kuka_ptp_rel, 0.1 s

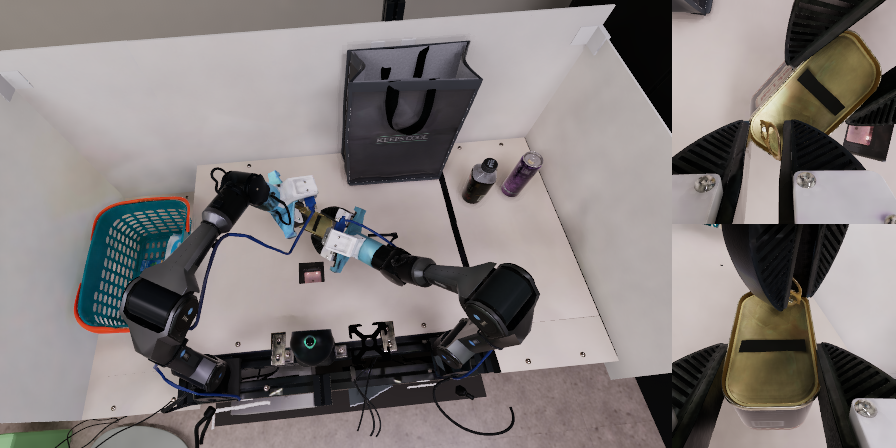R joints 38 88 -30 -10 -31 -26, 314 -3 139, 66 65 -37, 74 -45 51, 53. L joints -28 96 -82 -14 57 58, 346 47 161, 23 -37 -90, -97 -19 -17, 20. Camera -108 -13 958, 46 -3 -89, -9 -100 -1

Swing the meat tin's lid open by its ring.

R: PTP_REL {A1 0.15, A2 0.10, A3 0.14, A4 0.30, A5 -0.41, A6 -0.20}
R: GRIP(11.7)
L: PTP_REL {A1 0.04, A2 -0.02, A3 -0.02, A4 -0.12, A5 -0.02, A6 0.27}
L: GRIP(0.0)
